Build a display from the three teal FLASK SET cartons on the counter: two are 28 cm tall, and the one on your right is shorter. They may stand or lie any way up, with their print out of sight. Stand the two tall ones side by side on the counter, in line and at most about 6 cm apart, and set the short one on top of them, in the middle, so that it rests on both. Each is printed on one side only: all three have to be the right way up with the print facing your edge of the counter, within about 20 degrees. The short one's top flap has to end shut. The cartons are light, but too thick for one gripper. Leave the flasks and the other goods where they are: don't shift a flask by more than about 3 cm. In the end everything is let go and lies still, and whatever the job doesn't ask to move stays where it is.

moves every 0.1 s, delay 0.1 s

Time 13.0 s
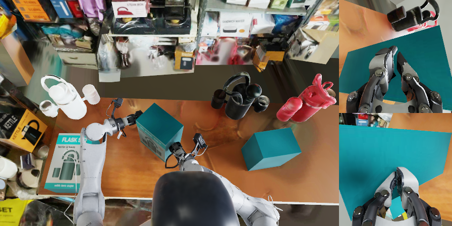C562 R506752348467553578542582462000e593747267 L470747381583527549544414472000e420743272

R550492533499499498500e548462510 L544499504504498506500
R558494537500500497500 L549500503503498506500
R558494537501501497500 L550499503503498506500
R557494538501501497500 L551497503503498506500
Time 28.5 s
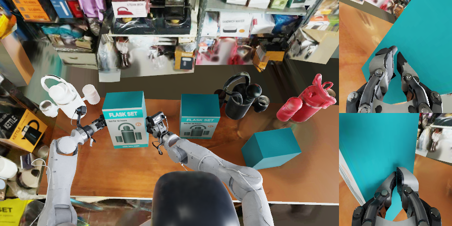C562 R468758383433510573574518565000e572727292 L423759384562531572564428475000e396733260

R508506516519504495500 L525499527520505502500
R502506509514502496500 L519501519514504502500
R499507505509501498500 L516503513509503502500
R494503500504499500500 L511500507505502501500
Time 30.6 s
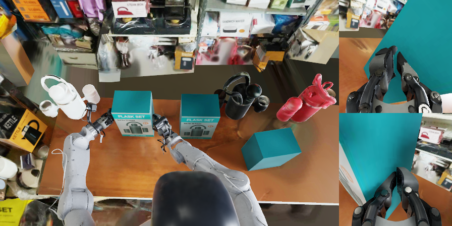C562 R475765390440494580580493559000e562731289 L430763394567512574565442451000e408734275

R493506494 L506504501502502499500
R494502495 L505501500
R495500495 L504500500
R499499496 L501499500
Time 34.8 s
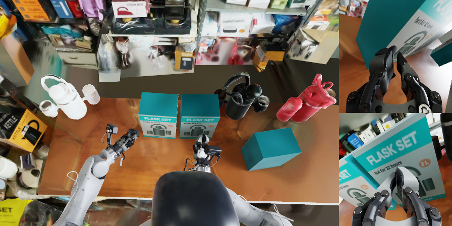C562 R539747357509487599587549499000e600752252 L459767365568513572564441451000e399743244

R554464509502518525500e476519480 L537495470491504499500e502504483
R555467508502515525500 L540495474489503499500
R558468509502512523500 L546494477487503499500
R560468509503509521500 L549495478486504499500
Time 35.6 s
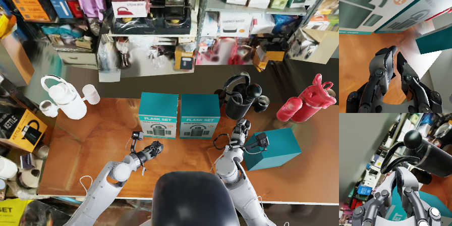C562 R585724364541500591542589482000e596756244 L492766347573538557561426472000e404747243

R571491507498496510500 L551495491487504499500e532513524
R571494506498494508500 L548495494488504499500
R570502504496493506500 L545497496489504499500
R568506504495492505500 L542499496490503499500
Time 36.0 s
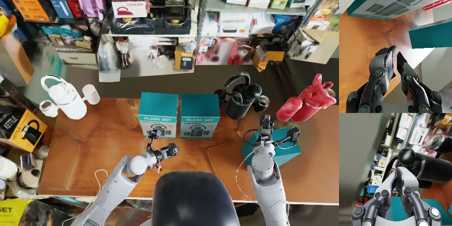C562 R613722367529509595528594482000e609749237 L513765343576549544559421485000e417751253

R565512503494490504500 L539501497491502499500
R564515502493489503500 L538501497492502500500
R561522500491487502500 L535502498494502500500
R558524500491486501500e523471500 L533503499496502500500
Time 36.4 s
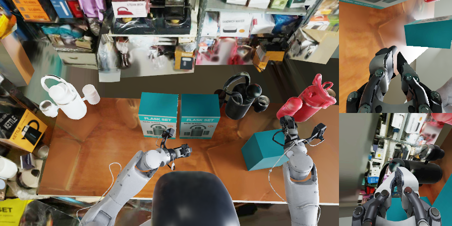C562 R632727369512518598526594479000e620739232 L526765342577553537559419492000e426752260

R554532498490484500500e520471508 L529506500497501500500
R550535497490483500500 L528506500
R541544493488480498500 L525509500e523503502
R533549490488478497500 L523511499e522503500
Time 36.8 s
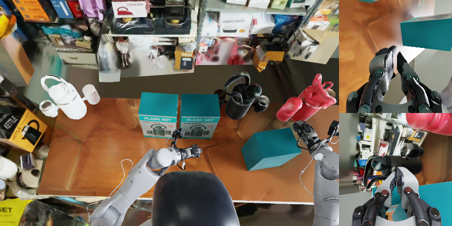C562 R649742367484532594532591474000e628728236 L538767342577554534559419494000e435752264

R519546489490481497500 L516511499
R505537492492485499500 L509511499
R494527496495488500500 L504509499
R492518498497492500500 L502507498
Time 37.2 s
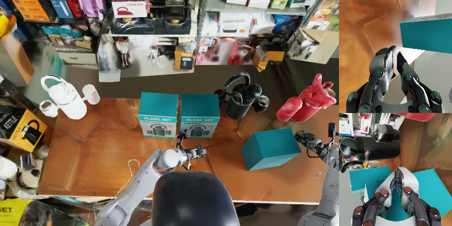C562 R655760362462546580544585472000e627722252 L543771342577553534558419494000e440753264

R495507500499496500500 L501504499
R498502501 L501502499
R499499502
R498500501
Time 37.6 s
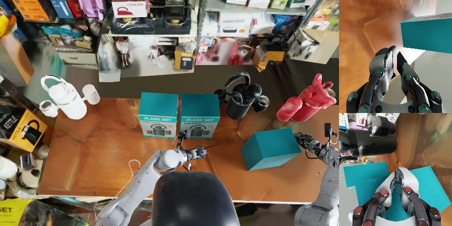C562 R654764361458548577546584473000e626721257 L543772341577554534558419494000e440753263

R498500501
R498500501
hold
hold
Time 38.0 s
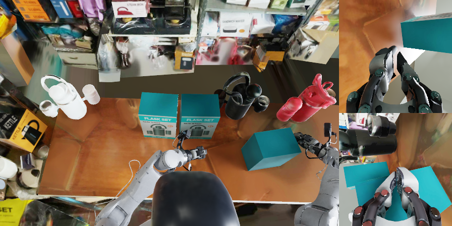C562 R653764361458548577546585473000e626721257 L543772341577554534559419494000e440753263

hold
R495500495
R490499489
R491502485
R492504485
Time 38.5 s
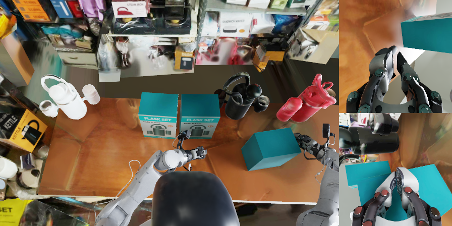C562 R650763359458547578545585473000e627723250 L544772341577554534559419494000e440753263

R487503487
R481502487499500500500
R473503485
R469504483499498500500
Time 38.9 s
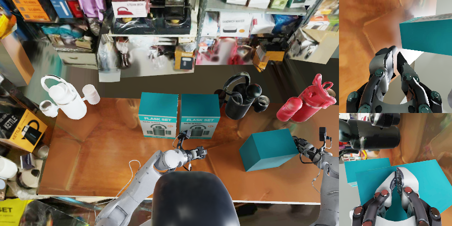C562 R643762355458546578544586473000e630723238 L544772341577554534559419494000e440753263

R463504480499496500500
R460504480500496500500
R459503480500496500500
R459504481500495500500
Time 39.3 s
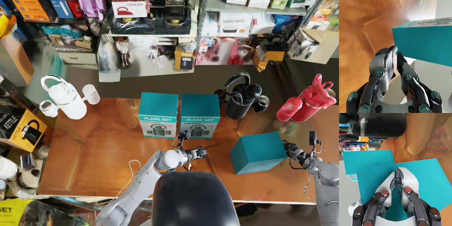C562 R630762350455545577545586476000e631722228 L544772341577554534559419494000e440753263

R465503484500496500500e494510481
R470503487e492513483
R478501491
R484501494501499501500
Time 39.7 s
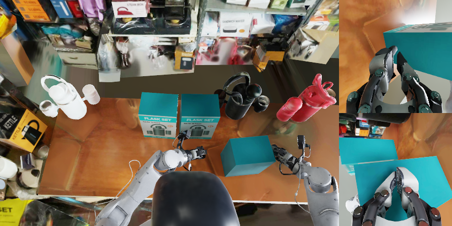C562 R616763344452545575545586478000e630724221 L544772341577554534559419494000e440753263

R496500497
R505499499
R514497500
R519495501
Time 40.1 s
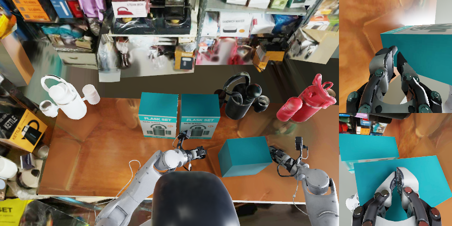C562 R616763343451544575545587479000e629725220 L544772341577554534559419494000e440753263

R514495502
R506497502
hold
hold
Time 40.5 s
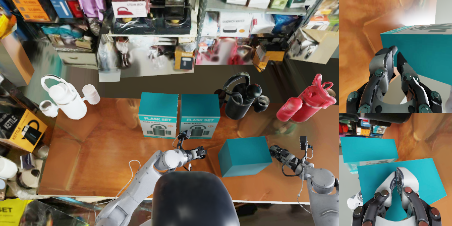C562 R620762344451544576545587479000e630724221 L544772341577554534559419494000e440753263

hold
R507500500498500501500 L500501500499500496500
R513501500497501502500 L500502499498500491500
R517504500490502506500 L498509495495499486500
R517508498484502510500 L496515491494499483500
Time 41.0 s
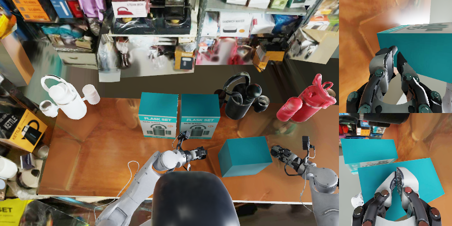C562 R623763343449547573540587472000e631722224 L544772340584545532548413496000e440755259

R514509498479502513500 L492521489490499485500
R510511498475503515500 L490522489487500487500
R505512499474503516500 L490517492483499490500
R501512500474503517500 L489515495479498493500
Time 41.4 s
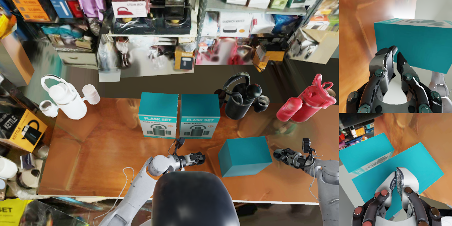C562 R626769340441557558523580445000e632720233 L542779336590534526532406509000e441757253

R496513500480503514500 L494505499474496497500
R493512501486502511500 L497501503469494500500
R492513499493501506500 L506491505470493502500
R492512499 L511488506471492504500
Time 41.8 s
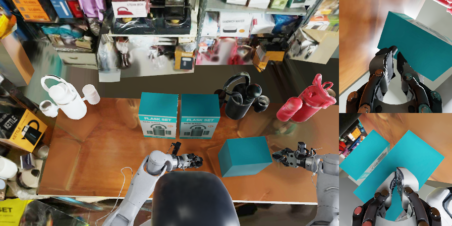C562 R625774339432559544508565425000e629722244 L540783334589542517529418549000e444757254

R494510497 L520486503472492505500
R494509497 L525487502472491506500
R496506499e503496498 L526496495473492509500e474469559
R497504499e503494499 L529501489469492512500e491470552
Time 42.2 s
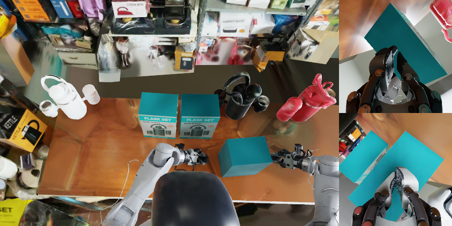C562 R623778338432558544506565424000e629724244 L547777336587549512524438575000e448753263

R501503498 L527506485471493512500e505475540
L525507483474494512500e514480529
L517506486483497509500e512487519
L509501493493500504500e507493509
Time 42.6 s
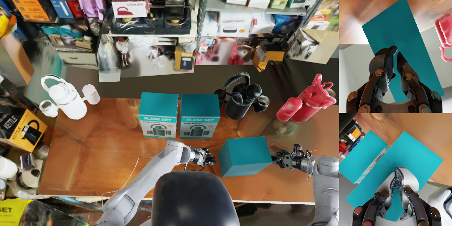C562 R622779338432558544506565424000e629723244 L555778333580559504522464591000e448748273

hold
L499499502
L500498502
L500498502
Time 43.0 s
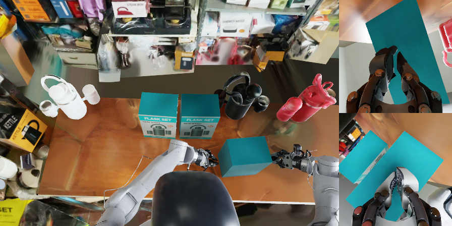C562 R622779338432558544506565424000e630723244 L556779331579561502523468592000e449746275

L500498501
hold
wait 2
Re494513500
Re486526502
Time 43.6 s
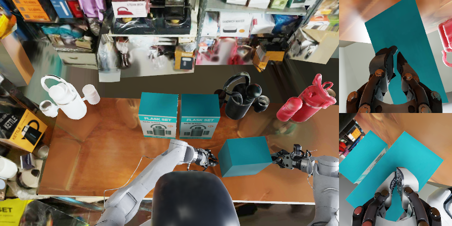C562 R623779338432559544507564424000e629723244 L556778332579561502523468592000e449746275

R496499502
R497499501
R497502497
R499503497
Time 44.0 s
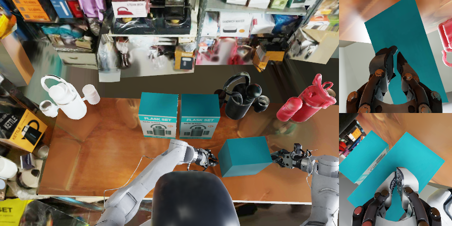C562 R623778339432558545507566425000e627728244 L556778332579561502523468592000e449746275

R498502498
R499501499
hold
hold
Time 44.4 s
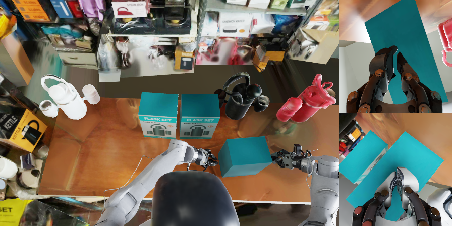C562 R622778338432558544507565424000e626729244 L556778332579561502523468592000e449746275

hold
hold
hold
R494500499 L506500501
R487500498 L512500502
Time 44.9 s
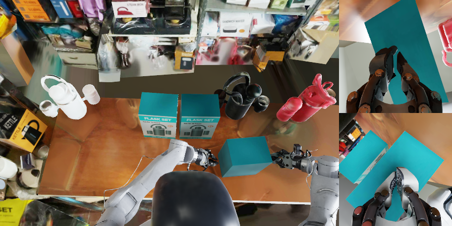C562 R622778338432558544506565424000e626729244 L557778332579561502523468592000e450746275

R482500498 L517500502
R481500497e504497487 L519500502e505486516
R483500498e505495489 L517500502e501485518
R488502495 L511503502
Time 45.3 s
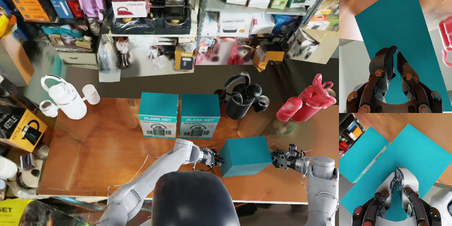C562 R615778338432558545506565424000e627730239 L564777332580560502522468592000e453743279

R490501497 L508503502
R489500498 L510500500
R488493497 L509491498e497489511
R488486497500497502500e507490495 L507484497e493488513
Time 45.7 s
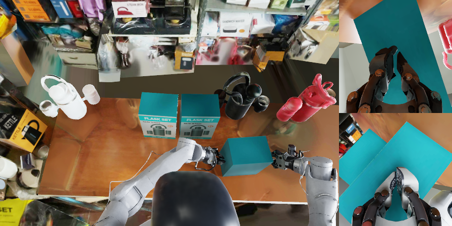C562 R615778338435561546506564424000e628728237 L565779334578562503522469593000e453740282

R485475497503496502500e509485493 L505473496504502499500
R486469497504496501500 L506463495505503497500
R485470496505495501500 L505463494505503496500
R485474496506495502500 L504465494506502497500e487489511
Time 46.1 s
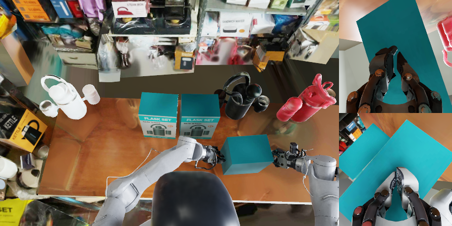C562 R613769337434559547508567426000e630724234 L564772334577564504524465591000e450737285

R486485496504496502500 L506476494504502497500e490489510
R488493497501497502500 L508486494502503498500
R489497497500497502500 L509492494500502497500
R489497498500497503500 L509492494500501497500
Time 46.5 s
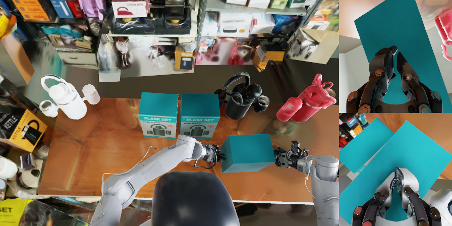C562 R612765337434558548510570429000e631723232 L563766334577563507524461589000e447735287

R489497498500497503500 L508493494500501497500
R489497498500497503500 L508493493499501497500
R489497497501497502500 L509493493499501497500
R489497497501497502500 L509493494499501497500
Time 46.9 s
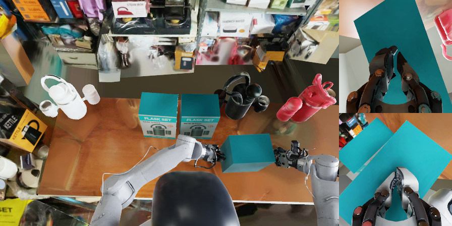C562 R612765337434558548510570429000e631723233 L563766334577563507524461589000e447735287

R489496498500498503500 L509492494500501497500
R489496498500498503500 L509492494500501497500
R489496498501497503500 L509492494500502497500
R489496498501497503500 L509493493500502497500
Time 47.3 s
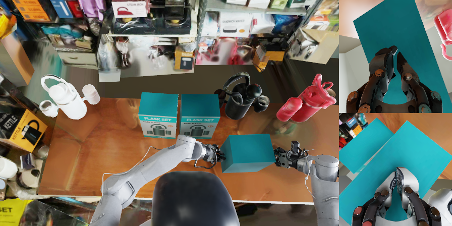C562 R612765337434558548510570429000e631723232 L563766334577563507524461589000e447735287

R489496498500497503500 L509493493499501497500
R489496498500497503500 L508493494
R489497498500497502500 L509492494499501497500
R489497498500498502500 L509492494500502497500
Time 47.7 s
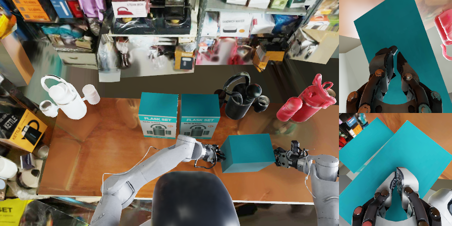C562 R612765337434558548510570429000e631723233 L563766334577563507524461589000e447735287

R489497498500498503500 L509493494500502497500
R489496498501497503500 L509493494
R489496498501497503500 L508493494
R489497497500497503500 L508492493
